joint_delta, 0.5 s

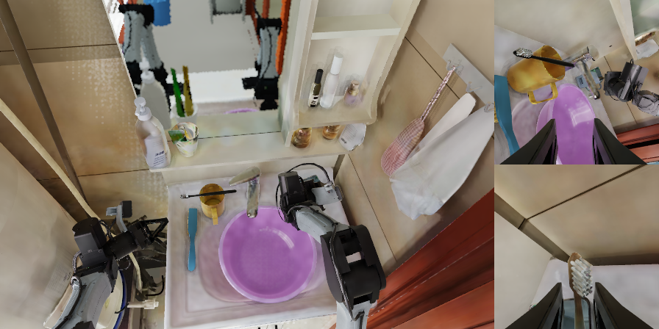R joints 8 115 71 0 59 75, 482 -327 126, 49 -80 -35, -80 -25 -54, 27. L joints 12 88 47 12 64 -29, 390 182 197, 57 -79 -22, -35 -47 81, 31. Camera -26 2 958, 61 -8 -79, -13 -99 0

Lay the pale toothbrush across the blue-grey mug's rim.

R500494511484500500473 L500500500500500500499
